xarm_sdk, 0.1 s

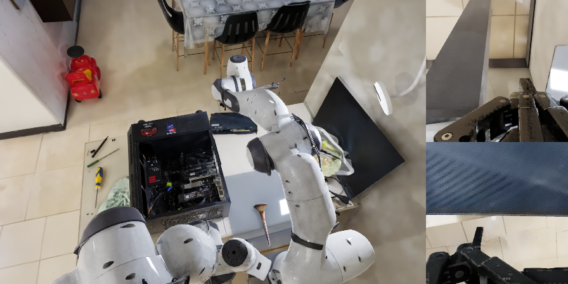R 786 -289 65, 5 -3 -100, 15 99 -2, 88. L 73 -170 10, 0 -27 -96, 100 1 -1, 0. Camera 4 0 1041, 52 -12 -85, -22 -98 0
right.set_servo_cartesian([785.7, -288.6, 65.0, -178.7, 3.1, 171.2])
right.set_gripper_position(850)
left.set_servo_cartesian([73.0, -169.6, 10.0, -179.7, 15.8, 90.4])
left.set_gripper_position(3)

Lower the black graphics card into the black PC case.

right.set_servo_cartesian([786.4, -284.5, 64.4, -179.6, 3.6, 168.7])
right.set_gripper_position(849)
left.set_servo_cartesian([73.5, -171.3, 1.2, -179.7, 16.0, 90.3])
left.set_gripper_position(0)
